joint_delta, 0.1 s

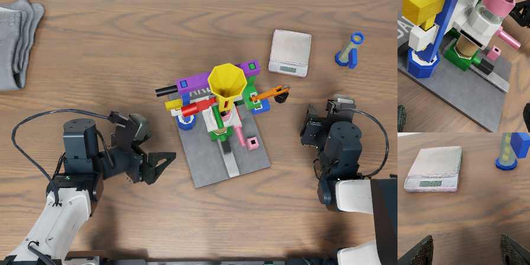R joints 3 95 17 52 6 9, 368 -253 75, 90 -7 -44, -11 -99 -9, 53. L joints 0 73 23 3 51 12, 270 124 118, 44 -77 -46, -66 -63 41, 90. Camera 22 38 925, 33 0 -95, 0 -100 0

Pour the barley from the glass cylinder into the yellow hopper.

R453565547549447459501 L500500500500500500501
